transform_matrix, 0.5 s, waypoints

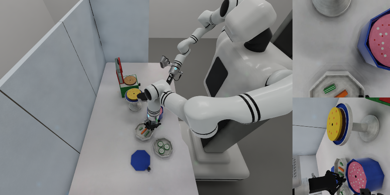R 274 -107 115, 44 76 -47, -23 -41 -88, 0. L 342 93 40, 0 0 -100, -97 -25 0, 3. Camera 375 431 730, 0 -64 -77, -100 -1 0
right matrix: 0.868 -0.229 0.441 0.274 -0.497 -0.411 0.764 -0.107 0.006 -0.882 -0.471 0.115; gripper: 0.000
left matrix: 0.249 -0.968 0.000 0.342 -0.968 -0.249 -0.005 0.093 0.005 0.001 -1.000 0.040; gripper: 0.003

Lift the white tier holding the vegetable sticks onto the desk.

right matrix: 0.863 -0.239 0.444 0.274 -0.505 -0.404 0.763 -0.108 -0.003 -0.883 -0.469 0.116
left matrix: 0.255 -0.967 0.001 0.340 -0.967 -0.255 0.003 0.093 -0.003 -0.002 -1.000 0.022; gripper: 0.000
